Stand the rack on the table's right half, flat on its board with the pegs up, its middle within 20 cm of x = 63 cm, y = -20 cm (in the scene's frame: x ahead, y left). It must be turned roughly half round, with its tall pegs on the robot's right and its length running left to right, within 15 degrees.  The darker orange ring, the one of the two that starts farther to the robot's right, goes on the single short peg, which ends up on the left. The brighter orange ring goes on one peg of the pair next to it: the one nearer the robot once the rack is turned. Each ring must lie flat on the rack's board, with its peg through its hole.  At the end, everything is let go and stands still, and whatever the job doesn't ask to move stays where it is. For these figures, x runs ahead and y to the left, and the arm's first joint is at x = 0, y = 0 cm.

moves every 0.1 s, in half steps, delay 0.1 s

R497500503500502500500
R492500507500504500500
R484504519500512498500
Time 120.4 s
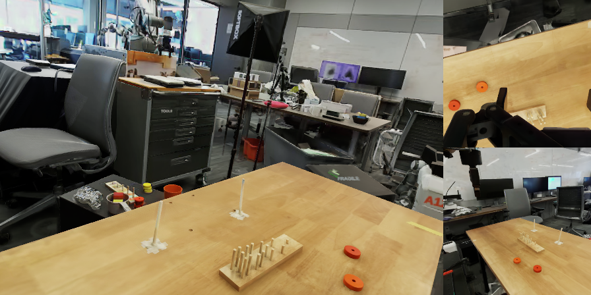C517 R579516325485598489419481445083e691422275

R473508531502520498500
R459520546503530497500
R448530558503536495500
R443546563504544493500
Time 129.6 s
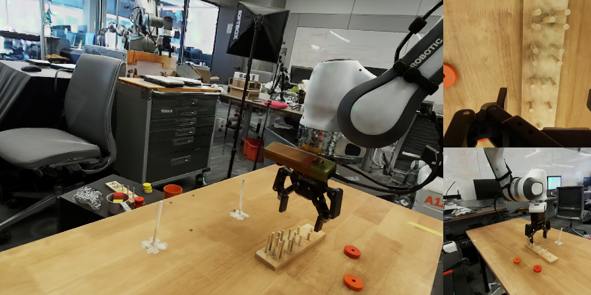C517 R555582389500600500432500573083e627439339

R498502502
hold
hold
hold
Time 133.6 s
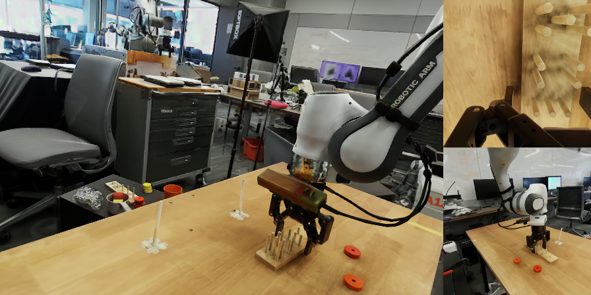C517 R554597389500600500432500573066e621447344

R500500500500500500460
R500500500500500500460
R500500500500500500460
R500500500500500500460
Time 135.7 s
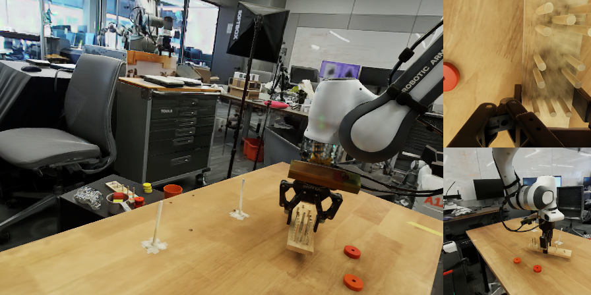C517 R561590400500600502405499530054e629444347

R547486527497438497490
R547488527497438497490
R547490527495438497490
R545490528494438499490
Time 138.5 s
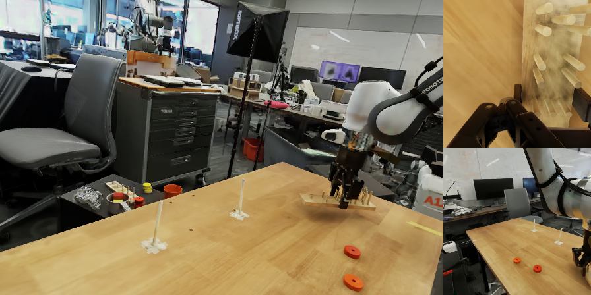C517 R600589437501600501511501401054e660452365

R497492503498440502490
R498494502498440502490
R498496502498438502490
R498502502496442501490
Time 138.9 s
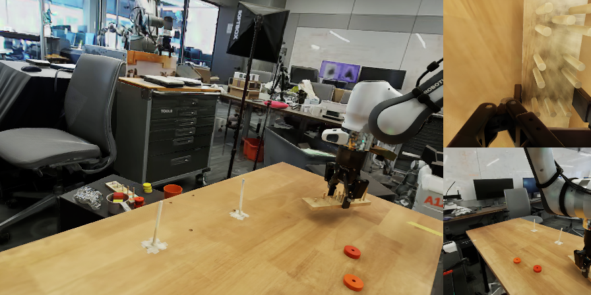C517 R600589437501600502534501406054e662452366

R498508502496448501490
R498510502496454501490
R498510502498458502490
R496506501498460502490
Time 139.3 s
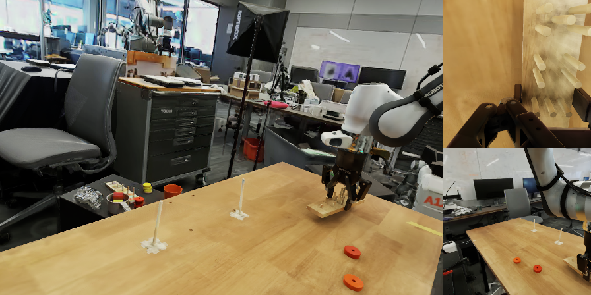C517 R600591437501600501559500419054e663454367

R495500503498470502490
R495496503497482503490
R495492503498488502490
R497492503498492502490
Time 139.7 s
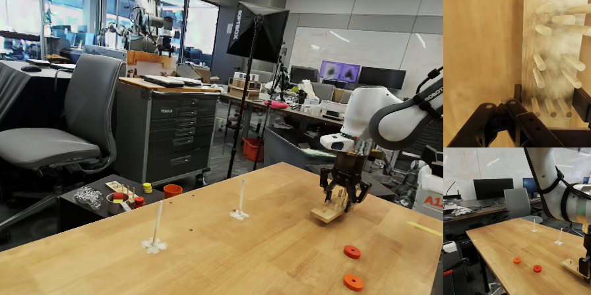C517 R600592437501600501568500427054e664456368

R498492502498494502490
R498492502498494502490
R498494502
R498496500
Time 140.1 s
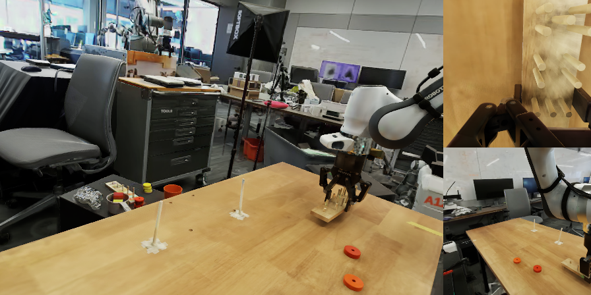C517 R600592438501600501570500428054e664456368

hold
hold
hold
hold
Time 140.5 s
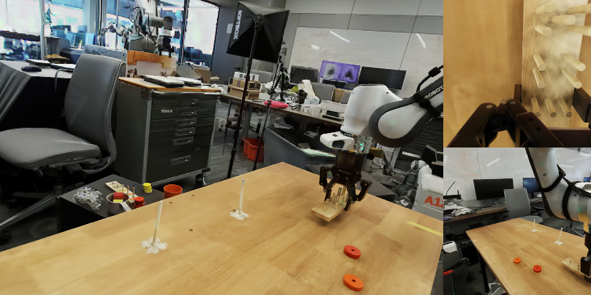C517 R600591438500600501571500429054e665456368

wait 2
R500502500
R500506500
R500514500
R500520500
R500524502
R501522504
R501520506
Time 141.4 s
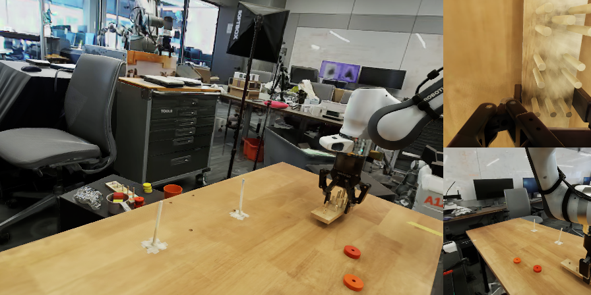C517 R599593437500600499571500429054e665457369

R500520508
R500516508
R500514510
R500512510
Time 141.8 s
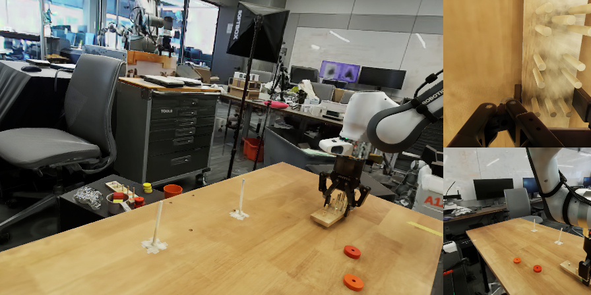C517 R600595436500600498570499429054e665459370

R498510510
R498508510506498499524
R498506510506498499524
R497506512506498499524
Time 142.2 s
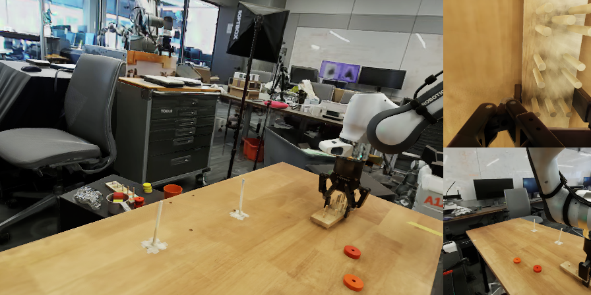C517 R600596436500600498570499429057e665459370

R498506510506498499518
R500506508504498499509
R501504504
hold
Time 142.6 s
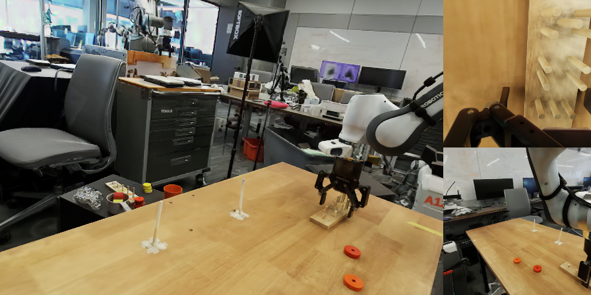C517 R599597437500600500571500429078e664460370

hold
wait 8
R500484498
R500470498
R500440498
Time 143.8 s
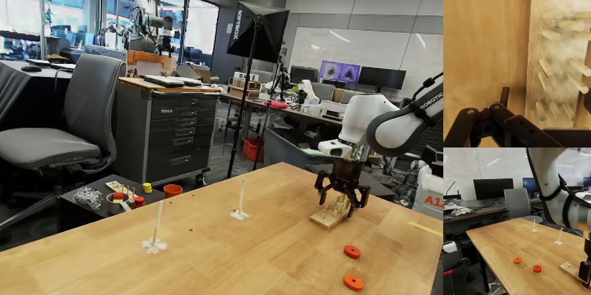C517 R600597438500600500571500429078e664459370

R501412496
R503402486498504500500
R508404475496506499500
R507428448494516499480
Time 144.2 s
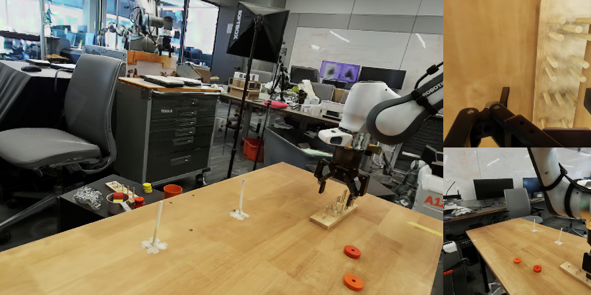C517 R598589441499600503570503429078e664456368

R506452428492524498480
R501474402492536498482
R496484387492546498492
R497488401494538501500
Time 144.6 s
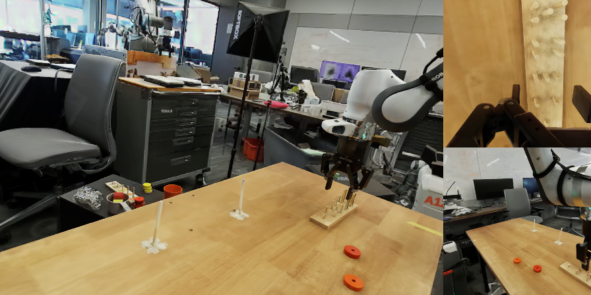C517 R597581434500600502561502421058e664448363

R495486401496540499500
R496486399498542500500
R498486405498540500500
R498486399500542498500
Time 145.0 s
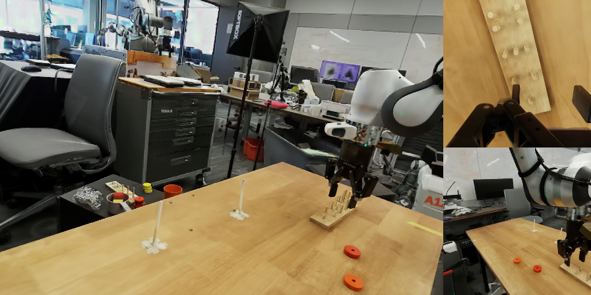C517 R594582422499600500545501411058e662443359

R500484396500544498500
R501484404500540498500
R501486402500542498500
R501490400500544498500
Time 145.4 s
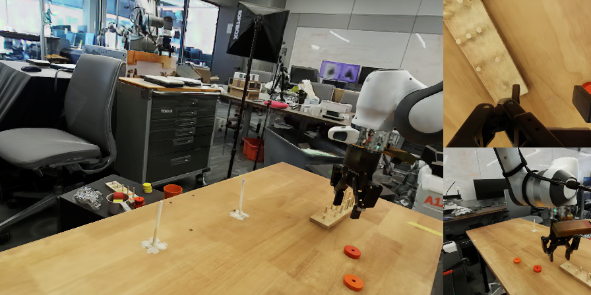C517 R591582409499600500527500404058e659438354

R503492411500540498500
R505504421498538498500
R506512434500534498500
R508518446500532498500
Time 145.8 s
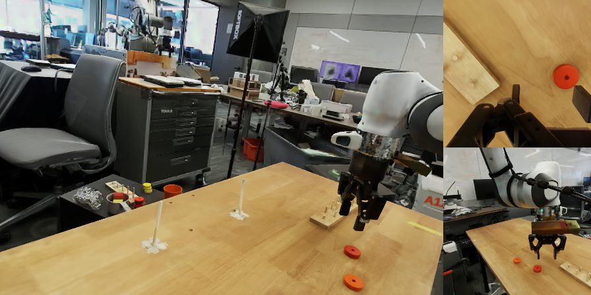C517 R590583397500600500509500400058e655434349

R507516457500526500500
R507516467500518498500
R508514475500514498500
R506514481500510498500
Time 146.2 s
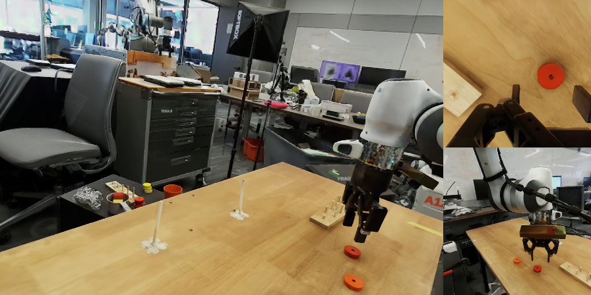C517 R589586392500600500498500400058e652434348

R506516483500508498500
R506518483500506500500
R505516485
R505518487
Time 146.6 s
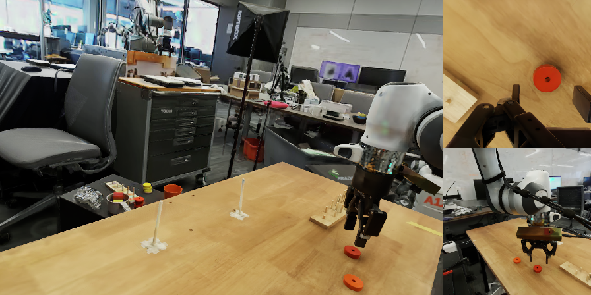C517 R589588390500600500494500400058e651435348

R505520489
R502516490
R502512490
R502508492
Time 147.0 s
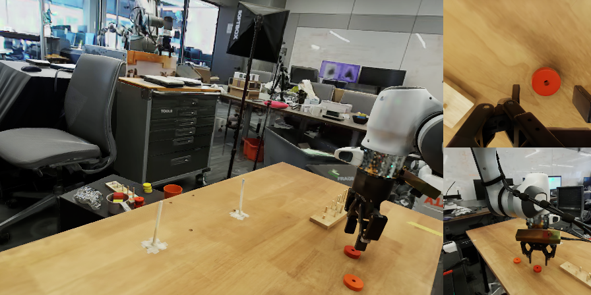C517 R590590390500600500493500400058e650435349

R501506494
R501506494
R501506494
R501504494
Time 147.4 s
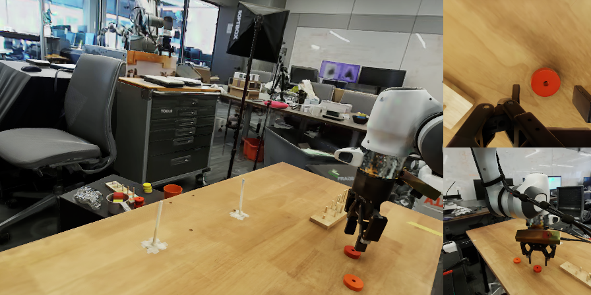C517 R590590389500600500493500400058e650436349

R501504496
hold
hold
hold
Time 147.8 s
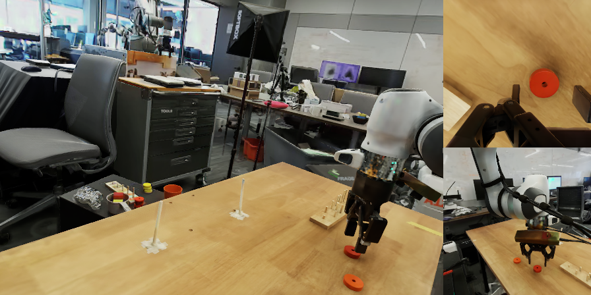C517 R590591389500600500492500400058e650436349

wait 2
R502504498
R505510497
R505512497
R502516498
R500518500
R498518502
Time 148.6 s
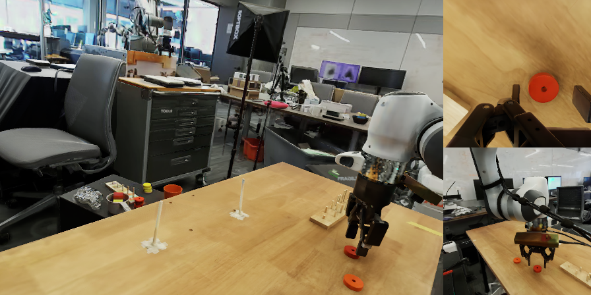C517 R591592388500600500493500400058e649437350

R498520502
R495520503
R495516505
R494510507
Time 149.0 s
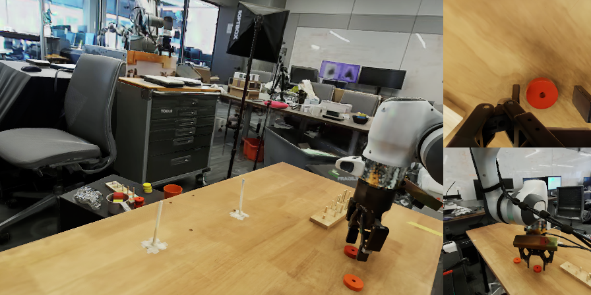C517 R591595387500600500493500400058e648438351

R494504509
R494502511
R494502511
R494502509
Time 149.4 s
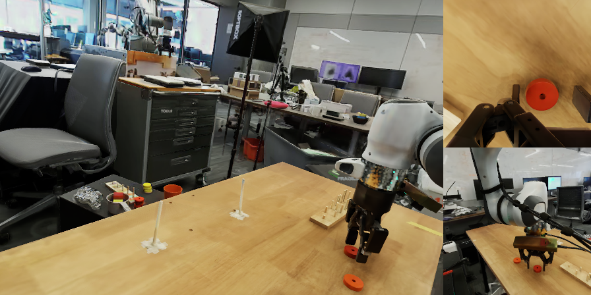C517 R591595388500600500493500400058e648438352

R497502505
hold
hold
hold
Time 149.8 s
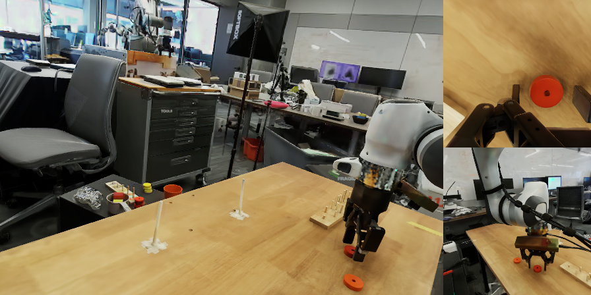C517 R590596389499600500492500400058e648439352

hold
R504498499
R504498499
hold
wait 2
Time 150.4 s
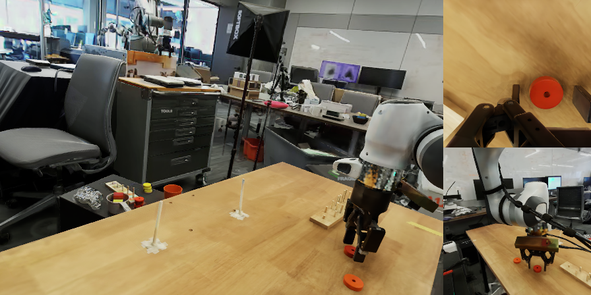C517 R590596389500600500492500400058e647439352

hold
R500498500500500498460
R500498500500500498460
R500498500500500500460
R500498500500502500460
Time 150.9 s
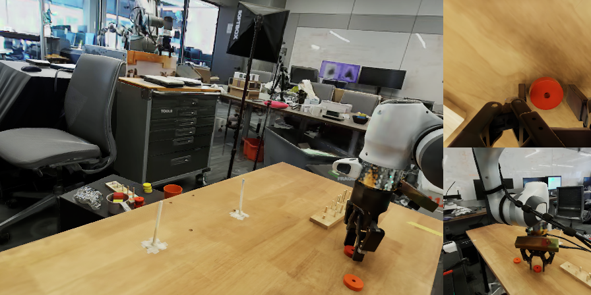C517 R590596389500600500493500400046e647439352

R500498500500502500464
R500498498500502500464
R500498498500500500464
hold
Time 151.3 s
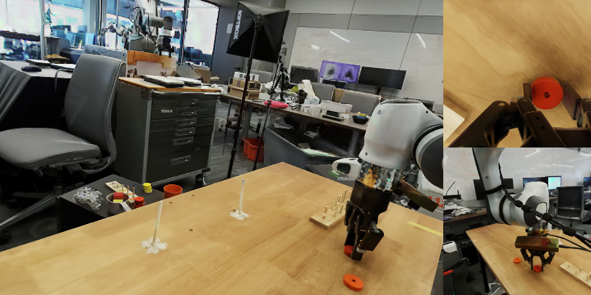C517 R590596389500600500492500400036e648439352

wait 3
R500482500
R500466500
R499446504
R501430506
R503440523
R504456538
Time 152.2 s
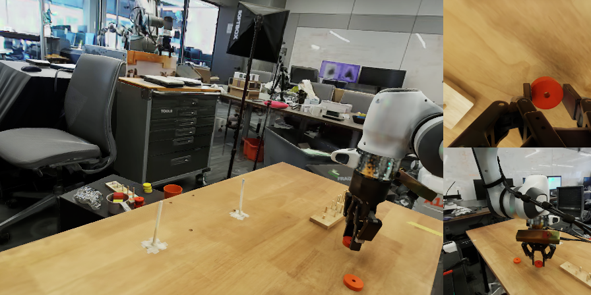C517 R589589390501600501492501400036e649436349

R501478560
R491494578
R487502571495500503490
R481510576495500505490
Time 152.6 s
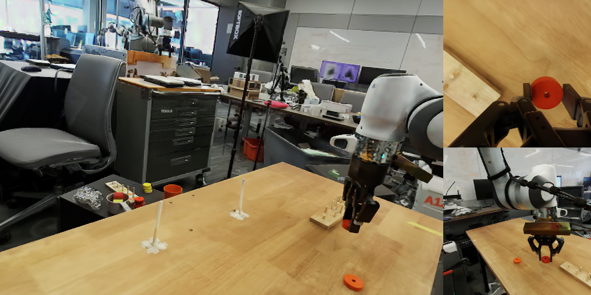C517 R590583399503600503492503400036e651434348

R478518581493498505490
R479520577493498505490
R479522577492498507490
R481524569492498507490
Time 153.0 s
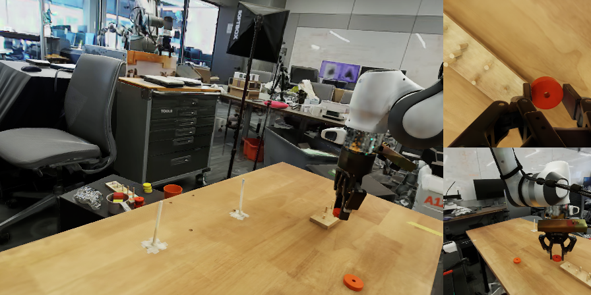C517 R588582410503600504492504400036e651438351

R483522560492500507490
R486522544493500505490
R488522536493498505490
R489522530493498505490
